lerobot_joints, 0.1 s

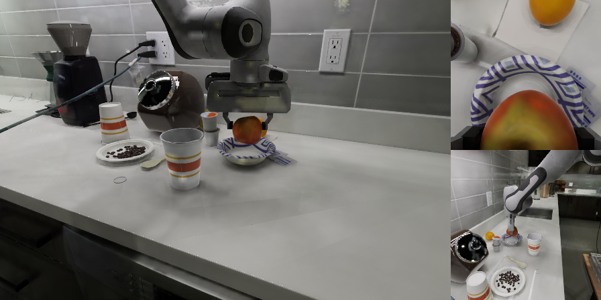R joints -10 33 -3 -105 2 138 11, 630 -143 94, -1 0 -100, 34 -94 0, 72. Camera 52 -349 296, 83 38 -41, 42 -91 0
{"j1.pos": -10.3, "j2.pos": 32.8, "j3.pos": -2.7, "j4.pos": -105.1, "j5.pos": 2.3, "j6.pos": 137.5, "j7.pos": 10.6, "grip.pos": 92}

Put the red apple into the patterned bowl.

{"j1.pos": -10.3, "j2.pos": 32.7, "j3.pos": -2.7, "j4.pos": -105.1, "j5.pos": 2.3, "j6.pos": 137.4, "j7.pos": 10.8, "grip.pos": 88}
